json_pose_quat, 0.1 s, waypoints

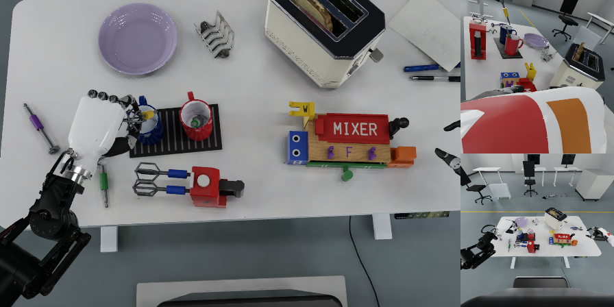R 404 -364 249, 48 81 -33, 87 -39 30, 34, tips -51 105 196, -57 159 213, -55 106 159, -75 108 152, -96 111 146. L 470 200 230, 32 -73 -60, 88 -1 48, 18, tips 35 116 188, 39 168 196, 42 129 142, 58 138 132, 77 146 123. Camera 166 35 1075, 26 -1 -97, -3 -100 0
{"right": {"position": [0.404, -0.364, 0.249], "rotation": [0.201, -0.634, -0.513, -0.543], "gripper": 0.034, "thumb": [-0.051, 0.105, 0.196], "index": [-0.057, 0.159, 0.213], "middle": [-0.055, 0.106, 0.159], "ring": [-0.075, 0.108, 0.152], "little": [-0.096, 0.111, 0.146]}, "left": {"position": [0.470, 0.200, 0.230], "rotation": [0.432, 0.700, 0.557, -0.116], "gripper": 0.018, "thumb": [0.035, 0.116, 0.188], "index": [0.039, 0.168, 0.196], "middle": [0.042, 0.129, 0.142], "ring": [0.058, 0.138, 0.132], "little": [0.077, 0.146, 0.123]}}

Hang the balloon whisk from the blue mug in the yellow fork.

{"right": {"position": [0.406, -0.365, 0.253], "rotation": [0.274, -0.627, -0.489, -0.541], "gripper": 0.041, "index": [-0.057, 0.158, 0.213]}, "left": {"position": [0.462, 0.170, 0.255], "rotation": [0.473, 0.675, 0.538, -0.176], "gripper": 0.000}}
